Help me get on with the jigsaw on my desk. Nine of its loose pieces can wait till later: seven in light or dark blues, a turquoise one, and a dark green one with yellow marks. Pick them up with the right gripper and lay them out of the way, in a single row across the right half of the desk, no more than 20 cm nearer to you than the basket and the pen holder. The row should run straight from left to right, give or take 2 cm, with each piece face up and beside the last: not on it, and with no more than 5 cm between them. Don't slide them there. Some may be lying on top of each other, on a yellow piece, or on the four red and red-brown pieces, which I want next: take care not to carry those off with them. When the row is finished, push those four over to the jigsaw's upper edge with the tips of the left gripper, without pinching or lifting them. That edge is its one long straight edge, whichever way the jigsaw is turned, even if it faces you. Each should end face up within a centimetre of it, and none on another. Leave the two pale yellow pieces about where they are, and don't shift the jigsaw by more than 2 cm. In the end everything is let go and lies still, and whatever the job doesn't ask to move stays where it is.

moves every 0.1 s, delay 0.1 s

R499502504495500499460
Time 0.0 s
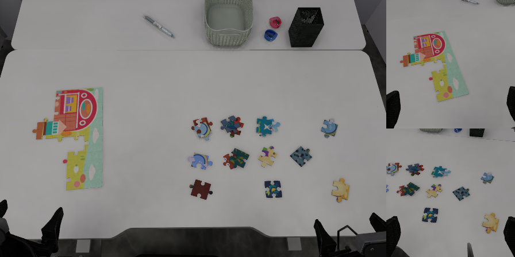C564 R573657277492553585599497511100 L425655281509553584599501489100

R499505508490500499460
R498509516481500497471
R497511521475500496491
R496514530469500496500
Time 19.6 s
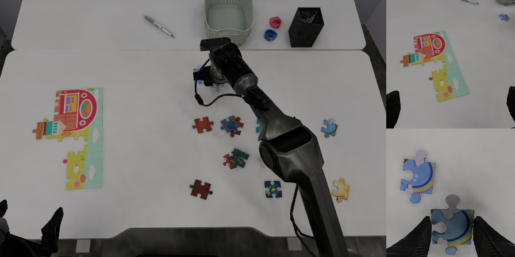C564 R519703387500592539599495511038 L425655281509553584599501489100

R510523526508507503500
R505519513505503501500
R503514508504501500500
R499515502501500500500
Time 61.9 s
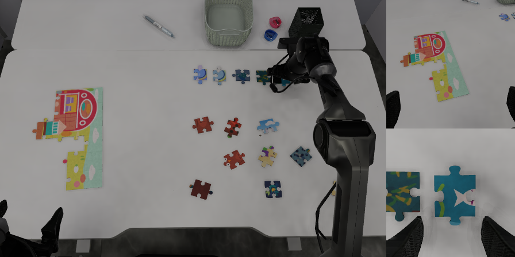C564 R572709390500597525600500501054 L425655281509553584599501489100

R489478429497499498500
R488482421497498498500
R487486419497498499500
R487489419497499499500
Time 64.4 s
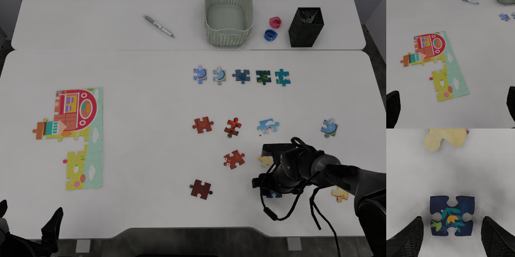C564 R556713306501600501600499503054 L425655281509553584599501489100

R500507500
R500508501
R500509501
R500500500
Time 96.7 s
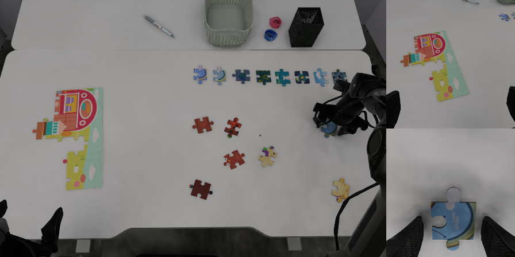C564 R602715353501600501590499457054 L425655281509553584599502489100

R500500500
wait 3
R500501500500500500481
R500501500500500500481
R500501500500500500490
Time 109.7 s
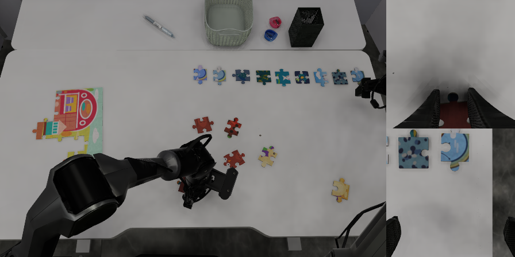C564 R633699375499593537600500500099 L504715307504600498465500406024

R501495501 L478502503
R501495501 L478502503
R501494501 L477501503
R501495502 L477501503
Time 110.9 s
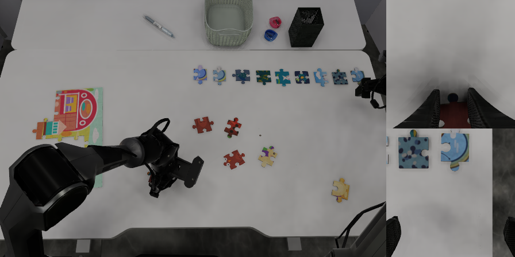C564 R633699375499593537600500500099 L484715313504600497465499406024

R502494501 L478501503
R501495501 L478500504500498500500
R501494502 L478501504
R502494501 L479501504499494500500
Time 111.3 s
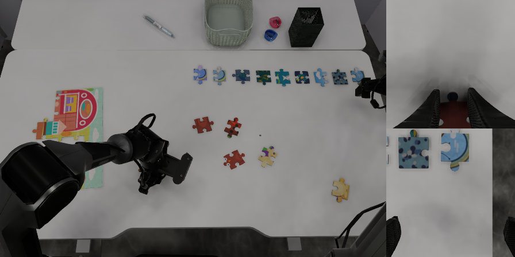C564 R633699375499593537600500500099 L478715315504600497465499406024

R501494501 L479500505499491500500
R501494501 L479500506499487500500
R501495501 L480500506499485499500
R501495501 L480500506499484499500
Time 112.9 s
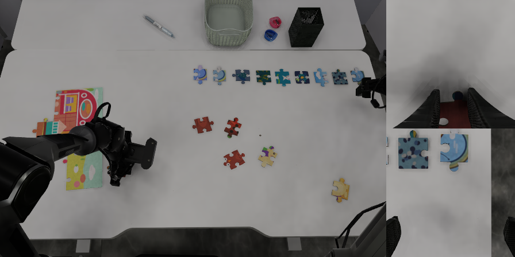C564 R633698375500593537600500500099 L457715321505600499486500401024

R501497501 L498502497
R500498501 L498502497
L498502497
L498502497
L498502497
L498502497
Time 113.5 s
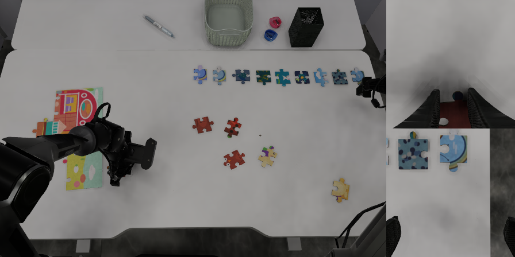C564 R633697375500593537600500500099 L457715321505600499486500401024

L495502498
L492502498498499500500
L490501498
L489500499499499499500
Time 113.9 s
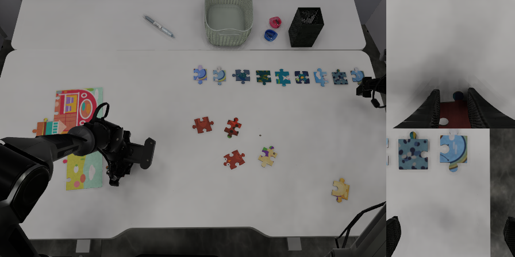C564 R633697375500593537600500500099 L456715321505600500487500401024

L491501498499500500500
L493503498498501501500
L497503497
L498503498
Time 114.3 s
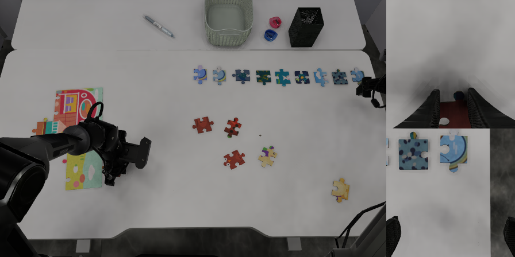C564 R633697375500593537600500500099 L453715321505600500487500401024

L498503498
L498502498
L498503498
L498503498
L498502498
L498503498
L498503498
L498503498
L498502498
L498502498
L506484500500500500500
L514465502501499499500
L533461504500495498500
L552462508501491497500
L571471511502487496500
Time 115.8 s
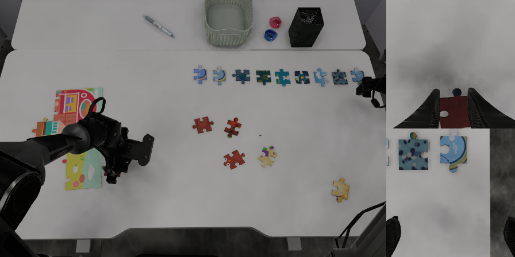C564 R633697375500593537600500500099 L458708321504600498489499401024

L581477512502485495500
L587483512502484494500
L589486512502483494500
L589488512502483494500
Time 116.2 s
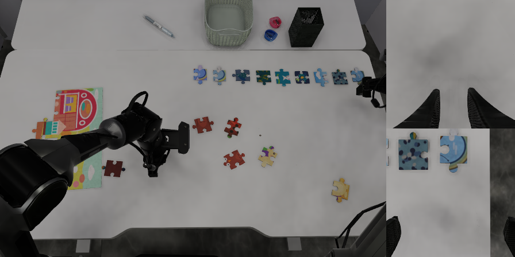C564 R633697375500593537600500500099 L482703325508600501504501400024

L590488512501483493500
L589490511501483493500
L589491510501483493500
L584493508501484493500
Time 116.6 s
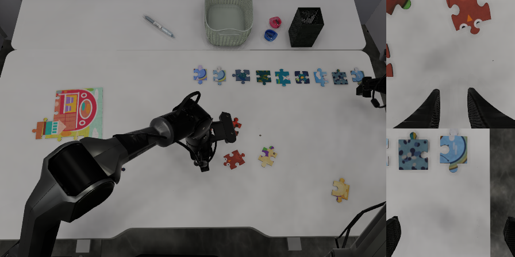C564 R633697375500593537600500500099 L511703329513599505523502403024

L579495507501485494500
L563498505500488495500
L549500502500490495500
L532500500501494495500
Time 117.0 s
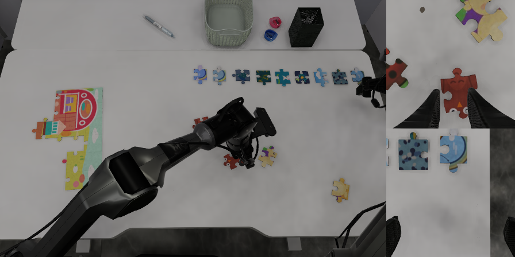C564 R633697375500593537600500500099 L534706331516598507538501408024

L523500501502497495500
L511498503502499497500
L503497504501500498500
L502493503
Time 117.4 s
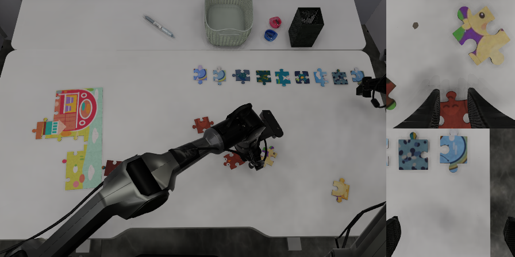C564 R633697375500593537600500500099 L538710331517598508542500409024

L503491503
L505489503502500497500
L506489502502501497500
L506489502502501497500
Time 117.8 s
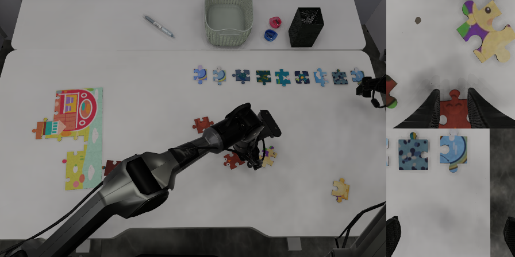C564 R633697375500593537600500500099 L537711332515599507543500410024

L507488502502501497500
L507488501502501497500
L507488501502501497500
L507488501502501497500
L507488501502501497500
L507488501502501497500
L507488502502500497500
L507488501501501497500
L505490500
L503493499
L502496499
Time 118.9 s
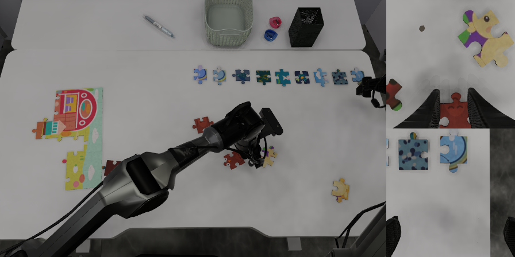C564 R633697375500593537600500500099 L538710333517598509542501409024

L502496498
L502496498
L502496498
L501496498
L502496498
L502497498
L501497498
L501497498
L502497498
L503500496499498500500
L504503493498497501500
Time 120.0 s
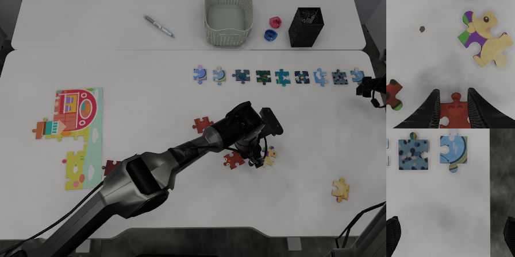C564 R633697375500593537600500500099 L539709333517598509542501409024

L505506492498497501500
L506508490498498501500
L505513492
L505516495
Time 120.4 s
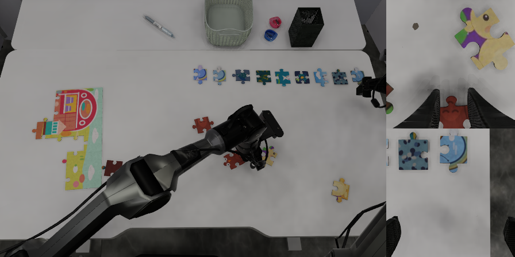C564 R633697375500593537600500500099 L539712332516599507544500410024

L503515496499499501500
L503513495498499502500
L499510494
L493508492499500502500
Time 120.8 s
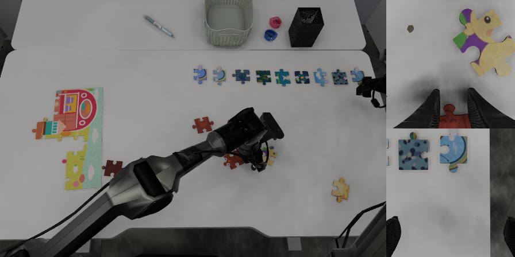C564 R633697375500593537600500500099 L540714332516598508545500411024

L486509488498502502500
L481509486497505501500
L479509485497508502500
L478509485497509503500
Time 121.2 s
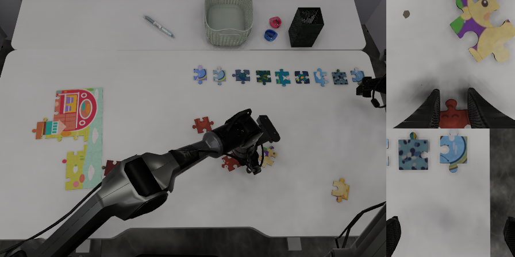C564 R633697375500593537600500500099 L537715330516598508542500409024

L479508484496510504500
L479507483496511505500
L475508483495513507500
L472508483495514509500
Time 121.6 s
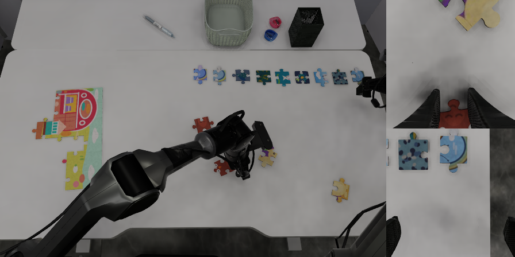C564 R633697375500593537600500500099 L531715326514599505531500405024

L473508484496514509500
L474507486497513508500
L474507487498513507500
L474507489498513506500
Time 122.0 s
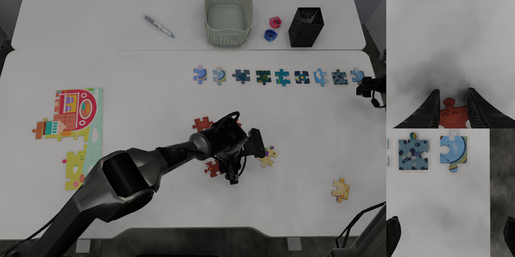C564 R633697375500593537600500500099 L525715323509600502516500401024

L474506490498514505500
L475506490498514503500
L474506490498513502500
L475506490498512501500
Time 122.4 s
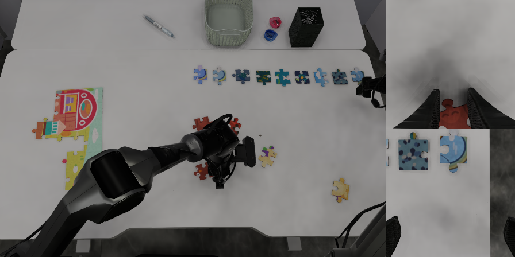C564 R633697375500593537600500500099 L518715320505600500500500400024

L475505491498512501500
L475505492498512501500
L475505493498513501500
L475505494498513501500
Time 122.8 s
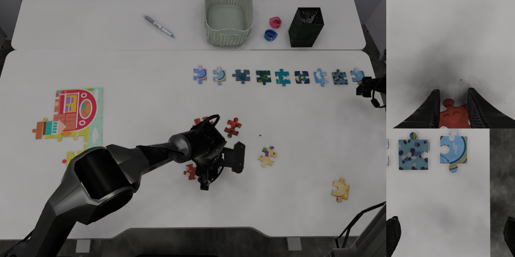C564 R633697375500593537600500500099 L511715319506600500485501401024

L474504495498513501500
L474504495498513502500
L474504497498512501500
L475504497498512501500
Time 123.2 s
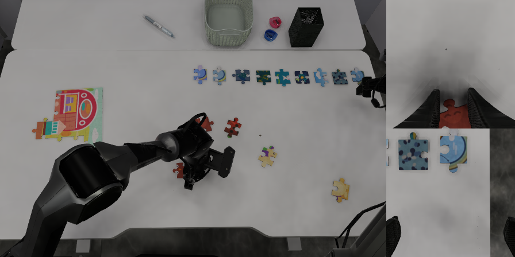C564 R633697375500593537600500500099 L504715319505600499470500405024

L475504499498511501500
L475504500498510501500
L475504501498509501500
L475503501498508500500
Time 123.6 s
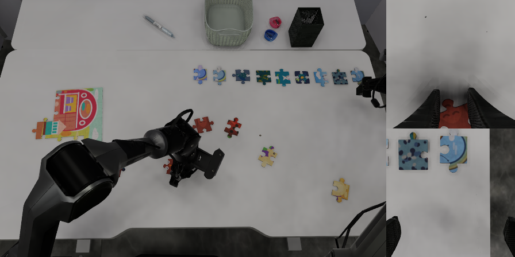C564 R633697375500593537600500500099 L497715320504600498458500409024

L475503502498506500500
L476503503499505500500
L477503504499503501500
L478503505499502501500
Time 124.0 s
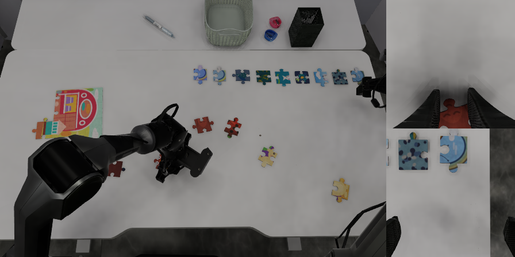C564 R633697375500593537600500500099 L490715322504600497451500413024

L477503506
L477503506
L477503507498498500500
L477503507498497500500
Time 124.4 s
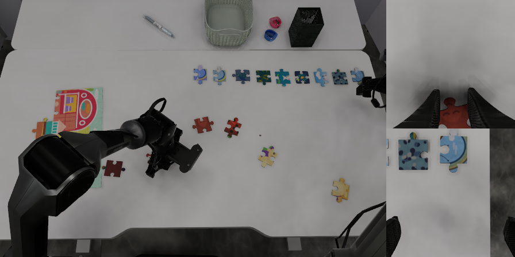C564 R633697375500593537600500500099 L483715325504600497449500414024

L477502507498495500500
L478502507499493500500
L479502506499491500500
L479503506498490500500
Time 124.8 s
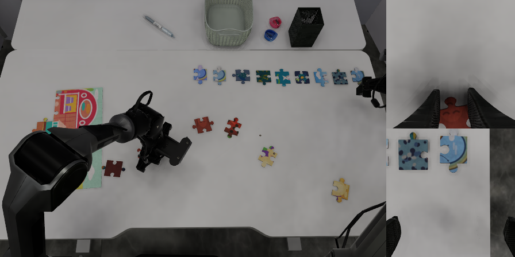C564 R633697375500593537600500500099 L478715328504600497453500412024

L479502507498489500500
L478502507498488500500
L479502506498487500500
L479502505498487500500
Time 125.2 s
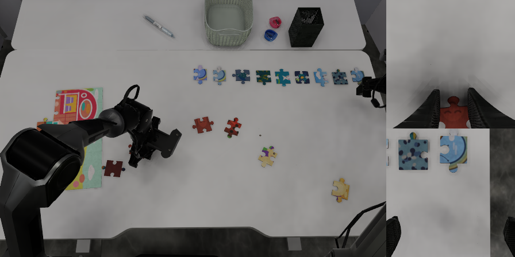C564 R633697375500593537600500500099 L471715332504600498461500408024

L480502504499487500500
L480503503499488500500
L483503502499490499500
L486502501499492499500
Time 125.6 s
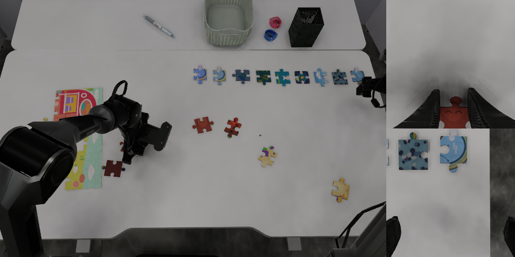C564 R633697375500593537600500500099 L464715335505600498474500404024

L490503499498496500500
L493504497498500501500
L496504496
L497504497
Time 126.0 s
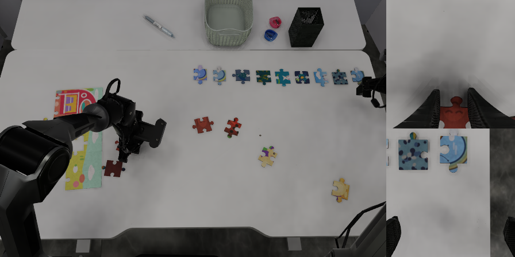C564 R633697375500593537600500500099 L462715336505600499477500403024

L497504497
L497504497
L497504497
L497504497
L497503497
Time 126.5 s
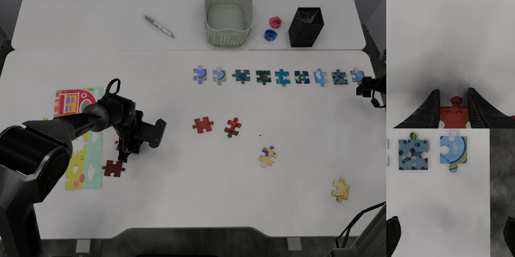C564 R633697375500593537600500500099 L462715336505600499476500403024

L498503497
L496503497
L494503497498499499500
L489502499
L484501500499499499500
L483500499
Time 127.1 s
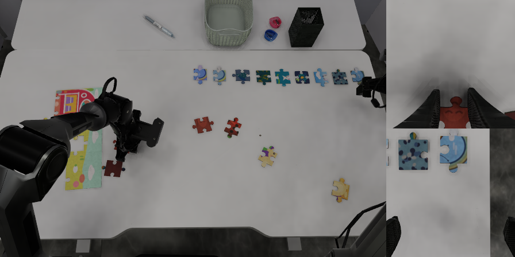C564 R633697375500593537600500500099 L460715337505600499476500403024

L483501499
L487501498
L490501498
L493502497499500501500
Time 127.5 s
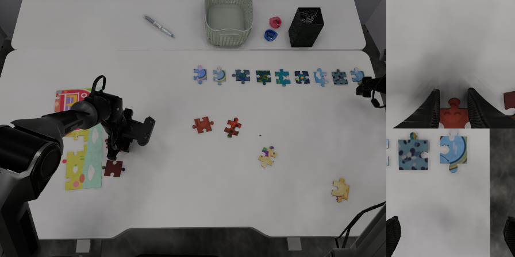C564 R633697375500593537600500500099 L454715337505600498476500403024

L495504497
L497503496
L498503496
L497503496
L497503496
L498503496
L498503496
L498503496
L497503496
L505484498500499501500
L513465500502498500500
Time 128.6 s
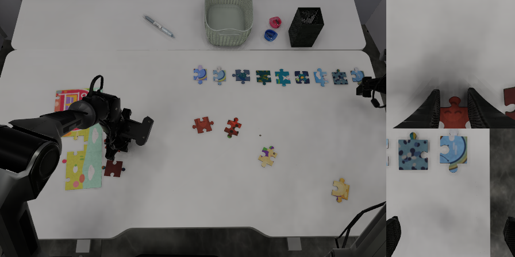C564 R633697375500593537600500500099 L454715337505600498476500403024

L530458506504489499500
L548458513506481496500
L567469520508471493500
L578478524509464491500
